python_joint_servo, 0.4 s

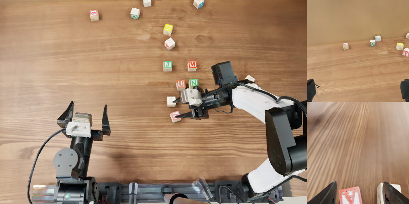R joints 13 103 49 -25 -59 -79, 265 -38 75, -9 87 -49, 99 13 4, 49. L joints -1 1 1 -5 5 4, 243 232 181, 99 -11 -8, -12 -99 -7, 94. Camera 21 46 902, 31 0 -95, -2 -100 0
right.servo_j([0.229, 1.795, 0.857, -0.432, -1.036, -1.376])
right.gripper.move(0.049)
left.servo_j([-0.019, 0.009, 0.017, -0.096, 0.094, 0.071])
left.gripper.move(0.094)

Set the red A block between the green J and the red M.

right.servo_j([0.344, 1.501, 0.721, -0.296, -0.704, -0.850])
right.gripper.move(0.050)
